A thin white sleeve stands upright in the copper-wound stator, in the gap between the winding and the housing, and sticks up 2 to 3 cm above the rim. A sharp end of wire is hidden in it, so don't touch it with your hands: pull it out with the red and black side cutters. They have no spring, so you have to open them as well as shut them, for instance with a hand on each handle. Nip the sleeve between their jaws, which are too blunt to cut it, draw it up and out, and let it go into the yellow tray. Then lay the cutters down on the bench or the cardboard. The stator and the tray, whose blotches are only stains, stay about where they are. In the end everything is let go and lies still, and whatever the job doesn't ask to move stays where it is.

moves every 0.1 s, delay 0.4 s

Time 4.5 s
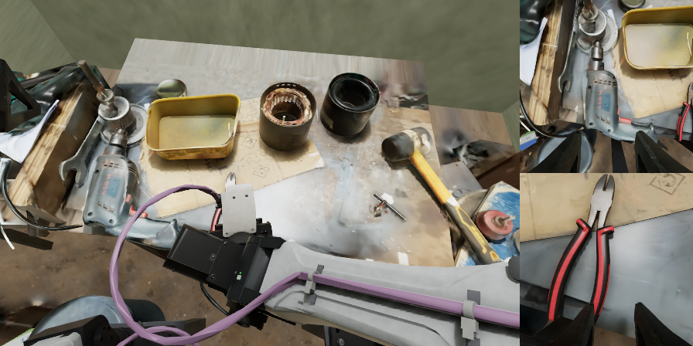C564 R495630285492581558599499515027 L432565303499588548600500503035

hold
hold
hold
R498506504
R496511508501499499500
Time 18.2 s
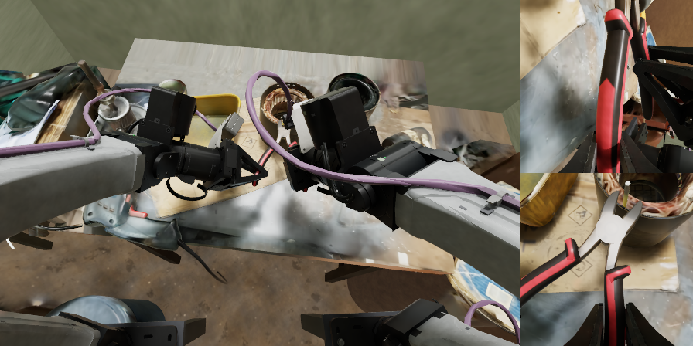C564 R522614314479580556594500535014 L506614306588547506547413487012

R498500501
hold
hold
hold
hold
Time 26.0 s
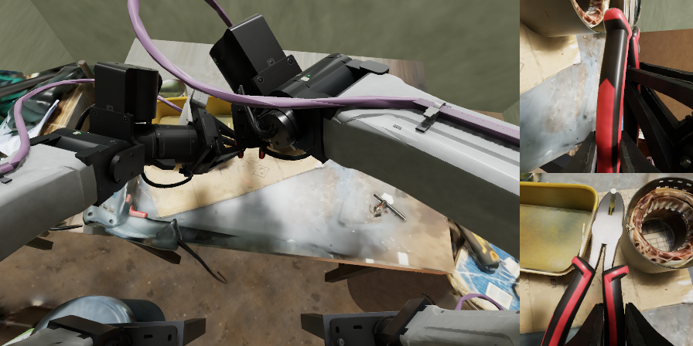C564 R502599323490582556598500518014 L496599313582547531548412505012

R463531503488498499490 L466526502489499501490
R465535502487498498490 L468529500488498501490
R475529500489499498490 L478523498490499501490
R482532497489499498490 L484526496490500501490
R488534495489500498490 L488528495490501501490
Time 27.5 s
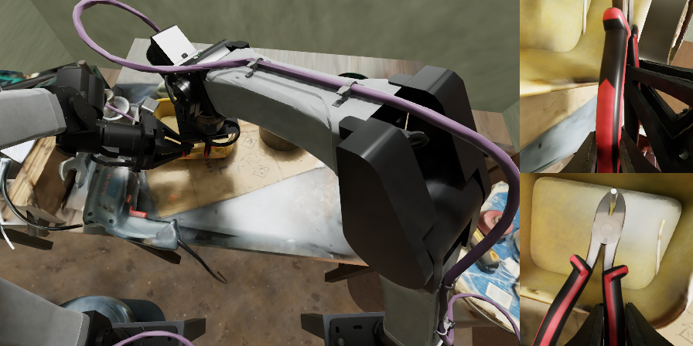C564 R477619331482592534596509527014 L469616321583553520547416527012

R508488474514497496490 L506494473516501501490
R504488486513498497490 L502493486515501502490
R503491493513499497490 L500496492514501502490
R503495493511499497490 L501500492513501502490
R504497489509499496490 L502501489511500501490
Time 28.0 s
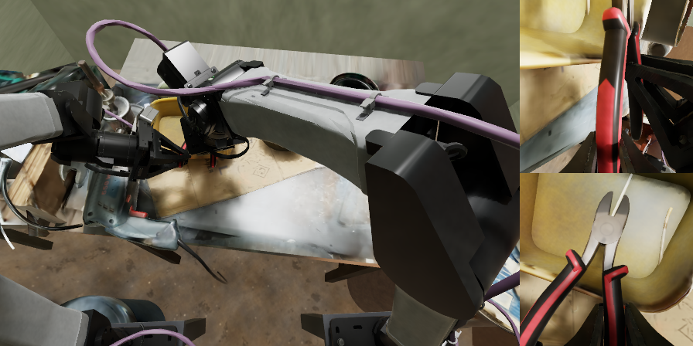C564 R479619325478591536594509533014 L469617314585550517547414521012

R504495489509499496490 L502499489511500501490
R504494492509499496490 L501498492511500502490
R504495492509500496490 L502498492511500502490
R504495491509500496490 L502499492510501502490
R504497492506500496490 L501500493508501502490
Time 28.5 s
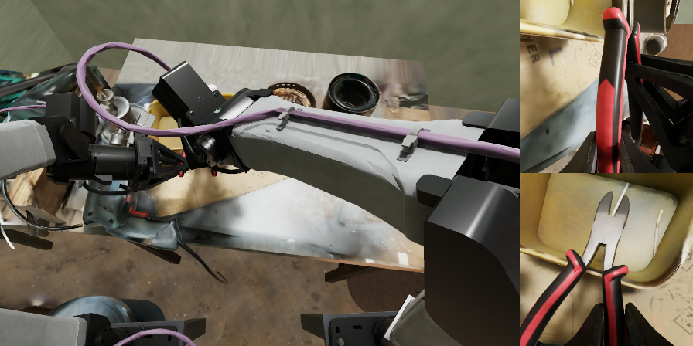C564 R480616321478585548594505534014 L470615310585548524547412510012

R503499495504499496490 L501501496506501502490
R502500496503498496490 L500501497504500502490
R502502496502498497490 L499502496504500502490
R502502495501498496490 L499502496503500502490
R502502495501498496490 L499502496503501502490
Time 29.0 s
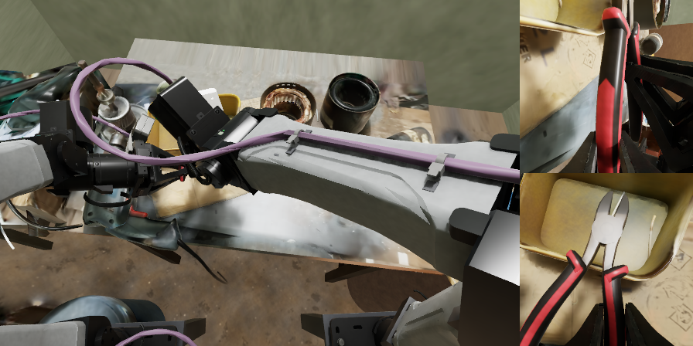C564 R481614319479580555594502533014 L471614308584546528547412502012

R502502496501498496490 L499502497502501502490
R502502496500498497490 L499502497
R502503497500498497490 L499503497
R501503498500498497490 L499503498
R501503498500498497490 L499503499
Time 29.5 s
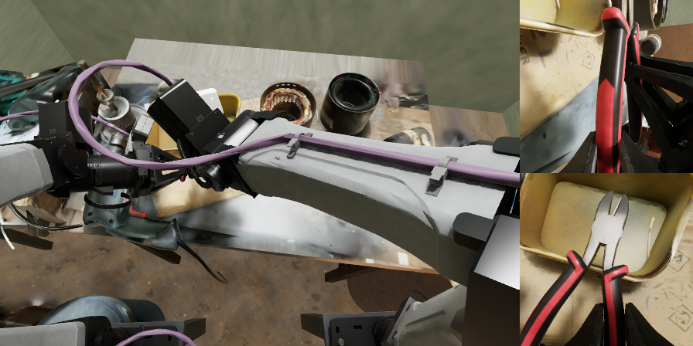C564 R481614319479579557594502533014 L472614308584545529547412501012

R502503499500499497490 L499502499
R502503499500499497490 L499502499
R502503499 L499502500
R502502499 L500502500
R502502500 L500502500
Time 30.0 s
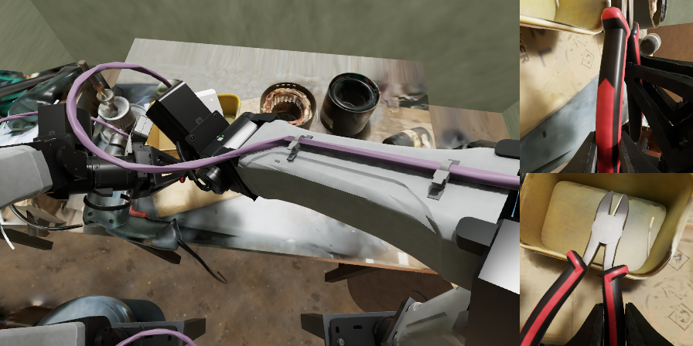C564 R481614318479579557594501533014 L471614308584545529547412500012

R501502500
R501502500
hold
hold
hold
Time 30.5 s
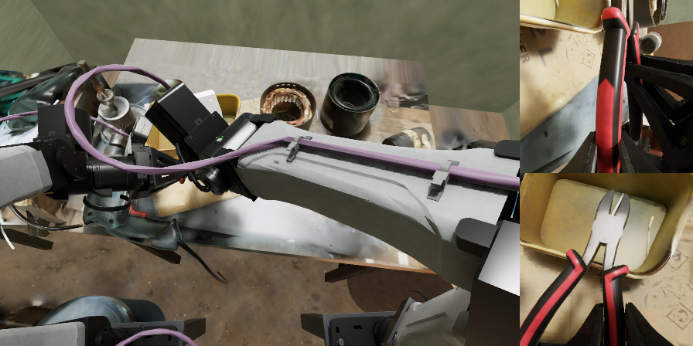C564 R481614318480579557594500534014 L471614307584545529547412499012

hold
hold
hold
hold
L499500501500499500531
L499500501500499500531
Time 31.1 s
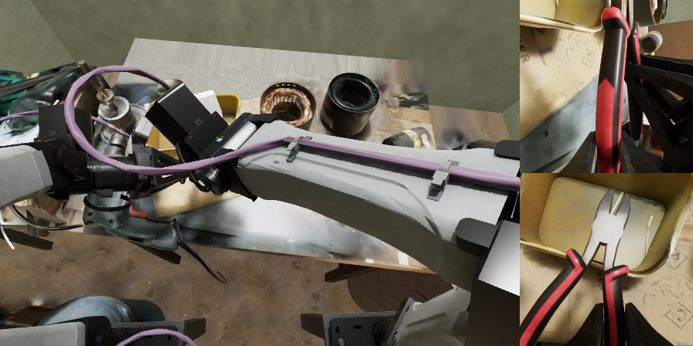C564 R481614318480580557594499534014 L472614307584545529548412498012

L499499501500499499523
R502500505499503503490 L500497500499499497500
R503500506499504503490 L500496499499499496500
R502500505500503503490 L501496499499499496500
R502499505500503502490 L494492496499500496500
R501499504500503502490 L487487494499500496500
R500499503 L475480491
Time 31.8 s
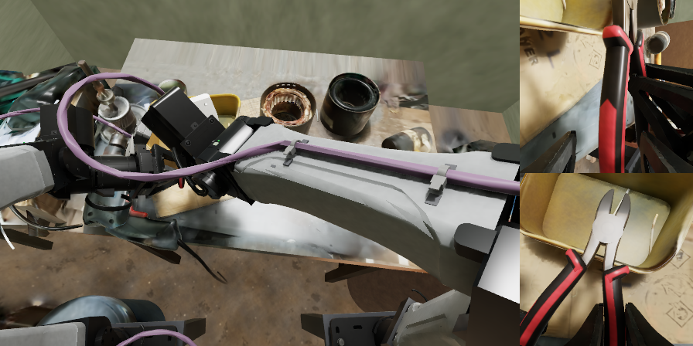C564 R480614316480580556593497538014 L471615308582548529551414497041

R499499502 L470474488
L475475487501503498500
R503501495501502501490 L478475482499504497500
R508503488501504501490 L479474479497505496500
R511504485501504500490 L481476482497504496500
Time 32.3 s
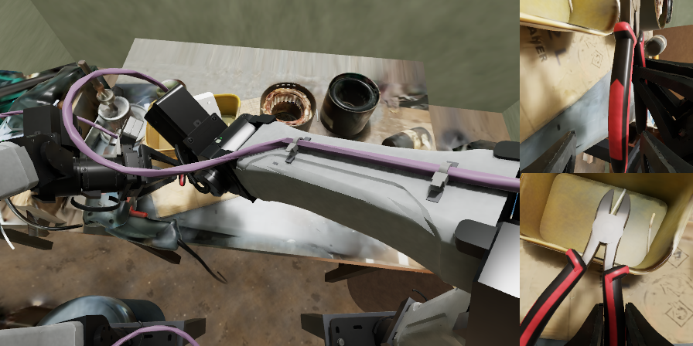C564 R481614317480580556593498535014 L465613307582547532550414499041

R521506475501507499490 L481476482496504496500
R525502467503509499490 L482476480495504496500
R525498465504509500490 L481476482495503496500
R525503468505510500490 L489484484495504497500
R527512471505511500490 L499492486494504497500
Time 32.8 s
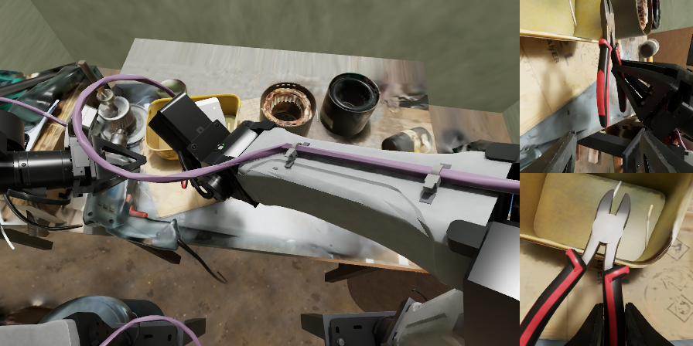C564 R483617316482581556595499532014 L453603304582547534551414495041

R527517474504511499490 L504498489493504497500
R522525481504509499490 L503499492494503497500
R515525489504507500490 L502499495494502497500
R511525495505505501490 L501500496495501497500
R509522496504504500490 L501500497496501498500
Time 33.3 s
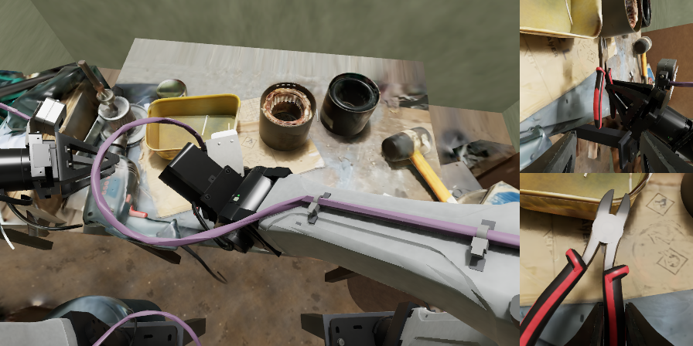C564 R490622303488581558597499523014 L447596301582546533550414494041

R508523496503502498490 L501499497497501499500
R507520496503501498490 L501499498
R507519497503501497490
R509517496503501496490
R509513496503501496490
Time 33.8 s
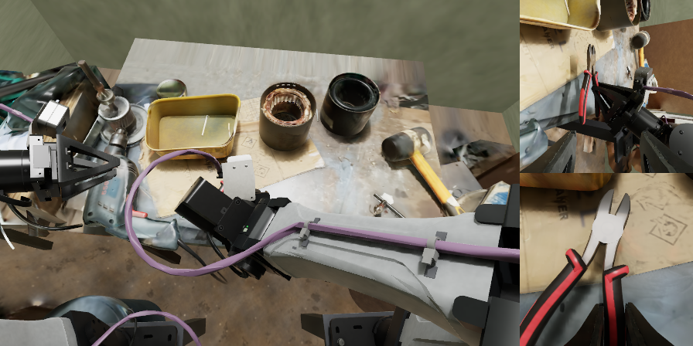C564 R494631299490580560599501516014 L447596300584545530549413496041

R509511496502500496490
R510512496502500496490
R511514495502500495490
R512516494501500494490
R512513495501500494490
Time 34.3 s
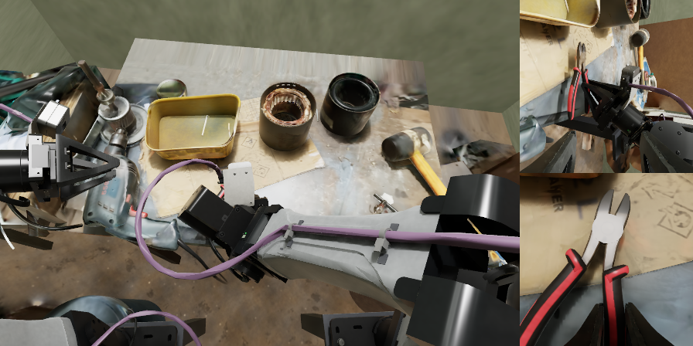C564 R493636299489579561599502515014 L448596299584545529548412497041

R511509495502500495490
R512506495502500495490
R512506494501500495490
R513506494501500494490
R513506494501500494490
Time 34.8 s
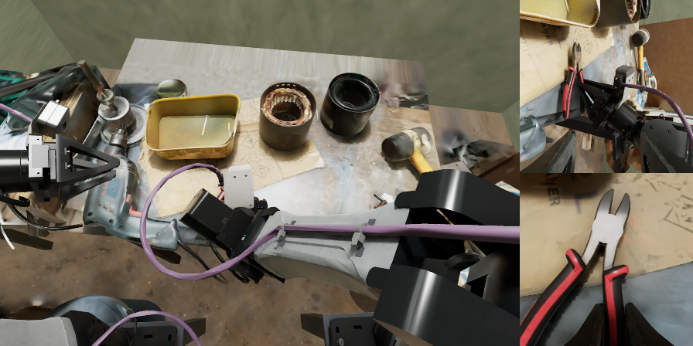C564 R493639299489579561599502515014 L447596299584545529548412497041

R511505495501500495490
R508503497501500496490
R504501499
R502500500
hold
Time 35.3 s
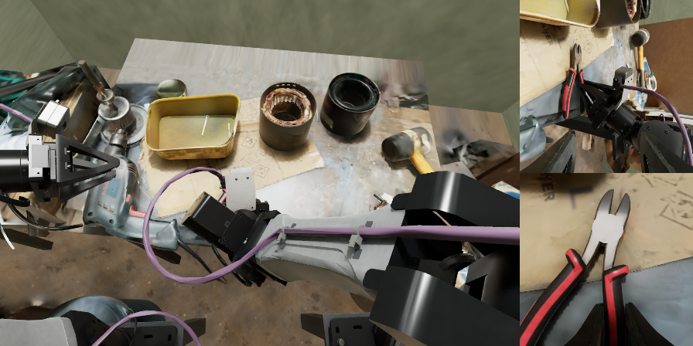C564 R494641298490578561599500515014 L447596299584545529548412497041

hold
hold
R501501499499500500514
R500500499499500500512
R500500500500500500510
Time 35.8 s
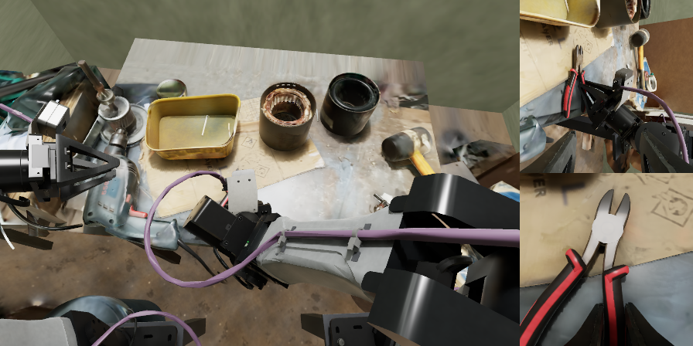C564 R496641298492578562599498514014 L447596299584546529548412497041

hold
hold
hold
R500491495
R500481491
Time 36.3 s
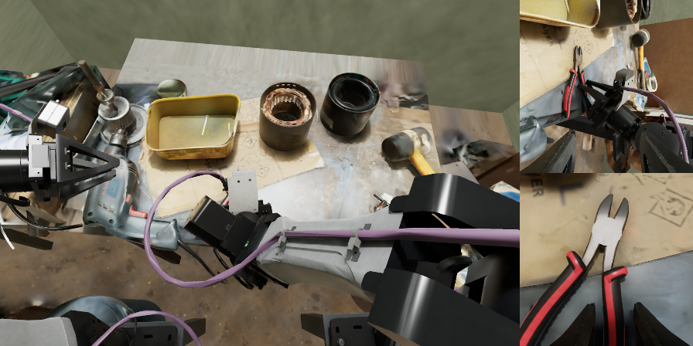C564 R496641298493578563599498514026 L447596299584546529548413497041

R501462484
R502447481
R504438479
R508438478
R512462483498503496500
R515484489497503495500
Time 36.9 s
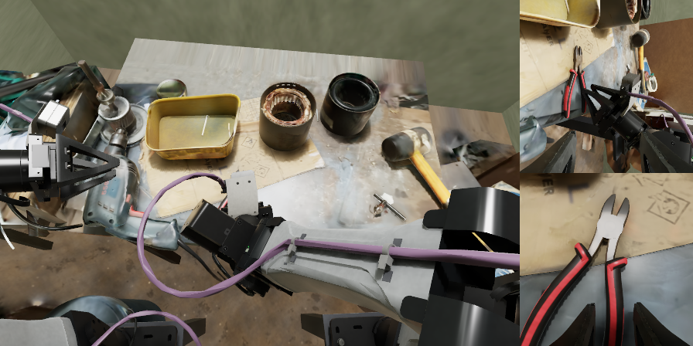C564 R495635295492578562599498516026 L447596299584546529548413497041

R515500495497503494500
R511502497498502496500
R506500499
R504499500
R502498500
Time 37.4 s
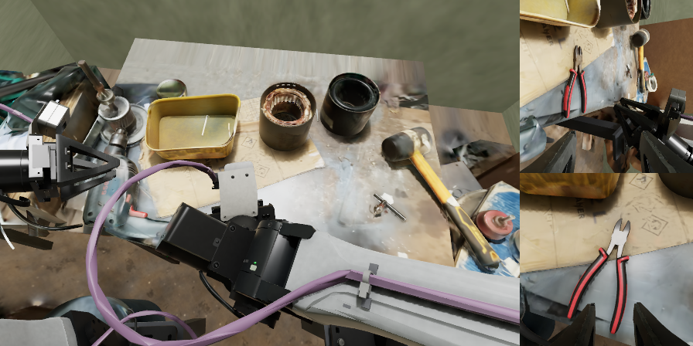C564 R495617289490577563599500516026 L447596299584546529548413497041

R501497501
R500497501
R499497501
R498497502
R498497502
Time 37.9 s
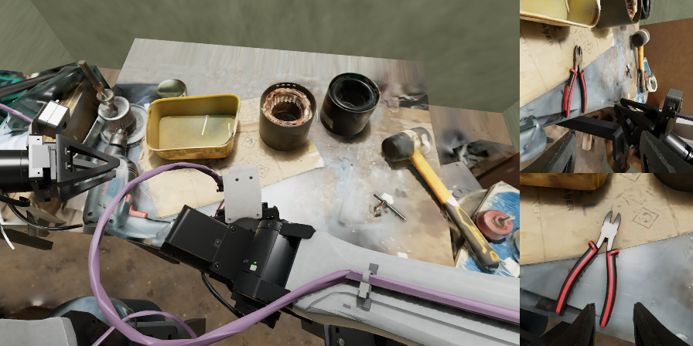C564 R497618288493578562599497515026 L447596299584546529548413497041

R498497501
R498498501
R498498501
hold
hold
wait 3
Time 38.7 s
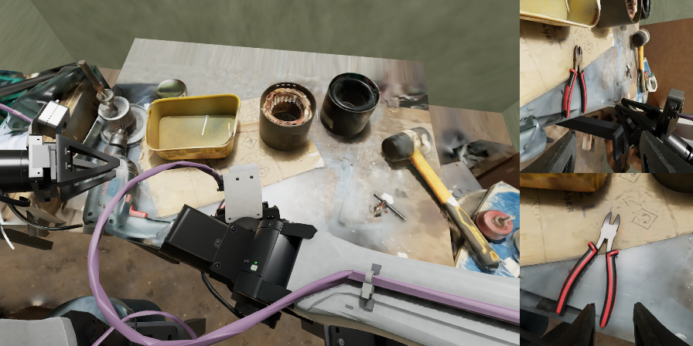C564 R497617289493578562599497515026 L447596299584546529548413497041

hold
hold
hold
hold
hold
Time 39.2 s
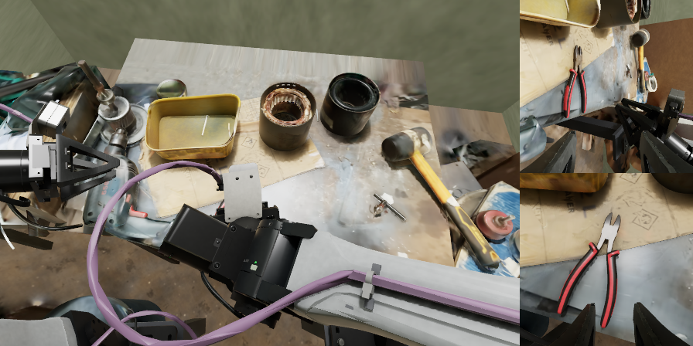C564 R497617289492578562599498515026 L447596299584546529548413497041

hold
hold
hold
hold
hold
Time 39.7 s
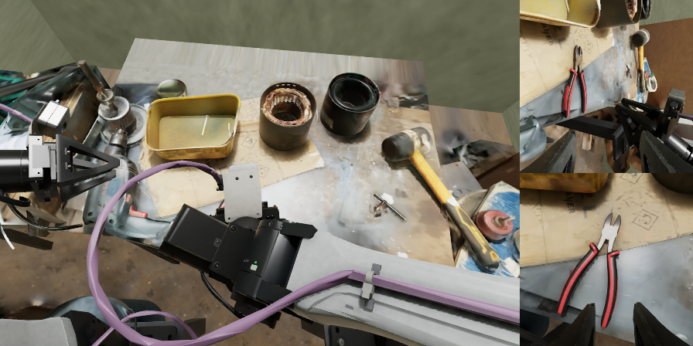C564 R497617289492578562599498515026 L447596299584546529548413497041

done
